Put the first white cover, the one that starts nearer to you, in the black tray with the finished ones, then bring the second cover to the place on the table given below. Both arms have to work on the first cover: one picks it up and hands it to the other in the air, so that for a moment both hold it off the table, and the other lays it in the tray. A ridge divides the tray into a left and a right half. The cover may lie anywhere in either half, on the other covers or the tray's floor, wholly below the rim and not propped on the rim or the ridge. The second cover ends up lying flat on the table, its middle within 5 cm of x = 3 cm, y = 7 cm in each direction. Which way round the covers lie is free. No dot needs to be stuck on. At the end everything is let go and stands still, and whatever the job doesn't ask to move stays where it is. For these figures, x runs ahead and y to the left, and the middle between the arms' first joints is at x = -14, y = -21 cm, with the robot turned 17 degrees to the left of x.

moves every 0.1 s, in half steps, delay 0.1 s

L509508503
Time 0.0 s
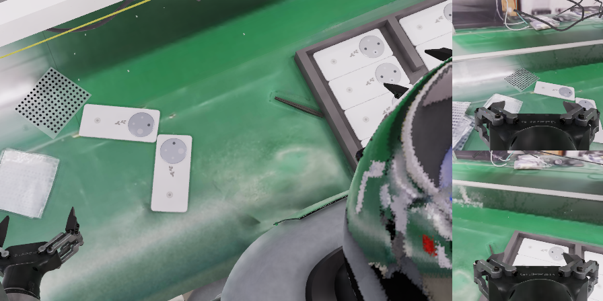C572 R578713357448561560577502564103e633668223 L427707291490557582599498513102e484661153

L517518505497502500500
L538536512494506500487e472482489
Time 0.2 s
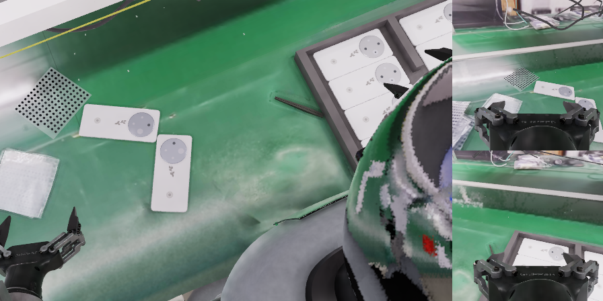C572 R578713357448561560577502564103e633668223 L429709291491558581599498513102e483660153

L553548518492508500487e462480491
L575568523490510499490
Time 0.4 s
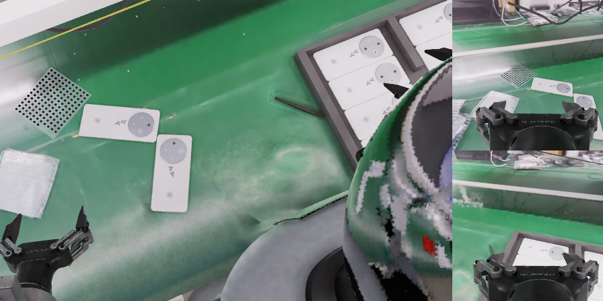C572 R578713357448561560577502564103e633668223 L433714293492560580599499510092e480659152

L585578527489510500500
L591584530487512499500
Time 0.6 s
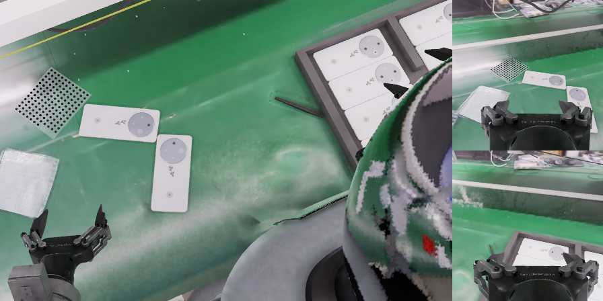C572 R578713357448561560577502564103e633668223 L442722296495563577600500507089e478661153

L588586530487512499500e454532522
L587588534490510499500e457540530
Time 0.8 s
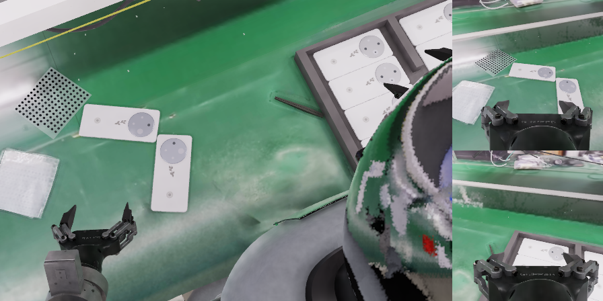C572 R578713357448561560577502564103e633668223 L451730299498567575600500503089e474664156

L588588536490510499500
L577576536492508500500
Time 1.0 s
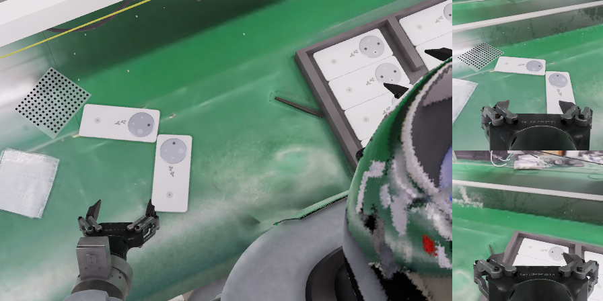C572 R578713357448561560577502564103e633668223 L460739303500569572600500499089e471669159

L564564537494506500500
L548550531
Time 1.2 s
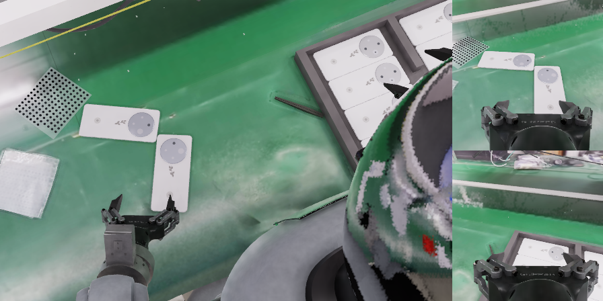C572 R578713357448561560577502564103e633668223 L466745307502570571600501497089e471675163

L534540525
L523526517497502500500e489520520
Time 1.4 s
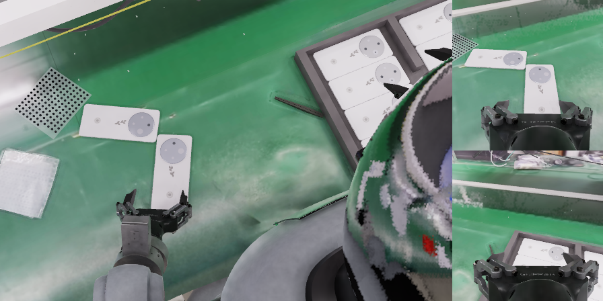C572 R578713357448561560577502564103e633668223 L470749310502571571600500497089e471678167

L514518511e482510513
L504508504
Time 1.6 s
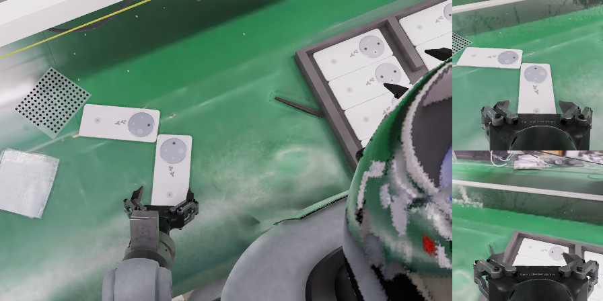C572 R578713357448561560577502564103e633668223 L472751311503571570600500496089e471680168

L501506499
L499504499
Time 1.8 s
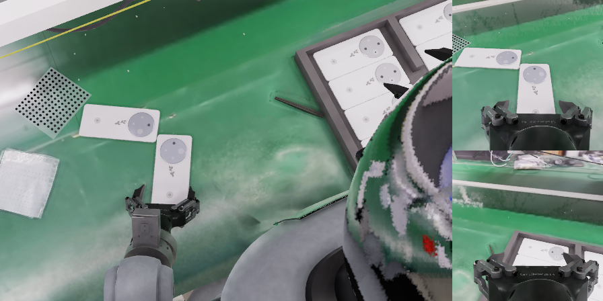C572 R578713357448561560577502564103e633668223 L472751311503571570600500496089e470680169

L499504499
L499504499
L500502497
L499502499
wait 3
